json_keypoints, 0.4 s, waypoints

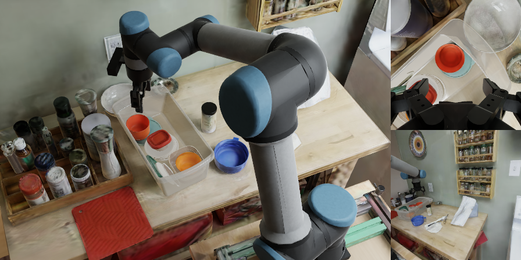R 546 306 163, 0 0 -100, 85 -53 0, 85. Camera -400 508 1201, 58 -23 -78, -36 -93 0
{"arm": {"points": [546.0, 306.1, 283.4, 501.4, 334.2, 163.5, 590.3, 278.3, 163.3]}}

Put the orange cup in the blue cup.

{"arm": {"points": [545.0, 334.2, 263.1, 497.6, 357.2, 143.2, 591.7, 310.8, 143.0]}}
